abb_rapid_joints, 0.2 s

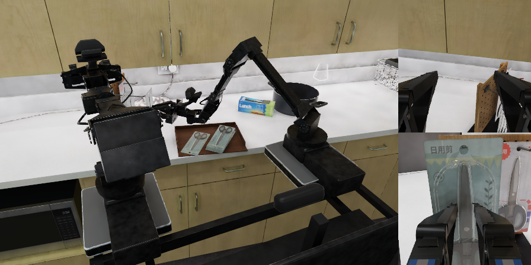R joints 32 50 12 154 71 -169, 471 91 206, 56 82 11, 82 -57 1, 18. L joints 4 -55 68 0 -16 1, 294 311 466, 100 7 5, 7 -100 -1, 65. Camera -591 313 747, 79 -32 -53, -37 -93 0
T_ROB_R: MoveAbsJ [32.0,49.9,12.2,154.4,70.7,-168.5], vmax, fine, tool0;
T_ROB_R: g_MoveTo 18.5;
T_ROB_L: MoveAbsJ [4.2,-55.3,67.7,0.0,-16.1,0.5], vmax, fine, tool0;
T_ROB_L: g_MoveTo 65.2;

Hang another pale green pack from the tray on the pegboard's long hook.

T_ROB_R: MoveAbsJ [32.4,50.9,11.4,154.4,70.8,-168.3], vmax, fine, tool0;
T_ROB_R: g_MoveTo 12.7;
